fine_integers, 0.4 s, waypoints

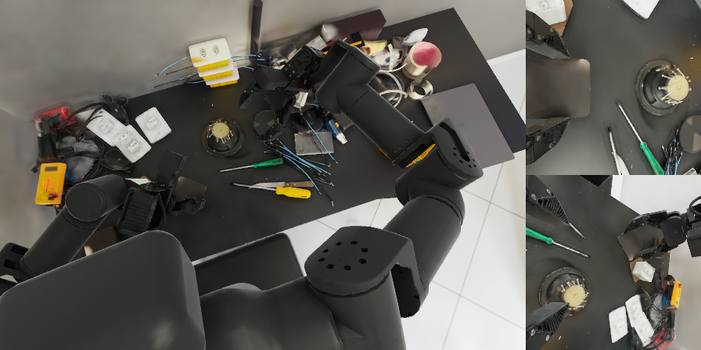R 426 -202 182, -12 70 -70, 98 17 1, 105. L 316 17 89, 26 -22 -94, -64 -77 0, 87. Camera 105 -143 887, 24 -8 -97, -31 -95 0
42619,-20156,18196,-15792,-18854,-6633,10503,31562,1691,8859,28036,-10119,4902,8709

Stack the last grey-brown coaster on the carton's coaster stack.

42597,-20158,18192,-15798,-18850,-6636,10448,31471,1422,9243,27841,-9504,4978,7618
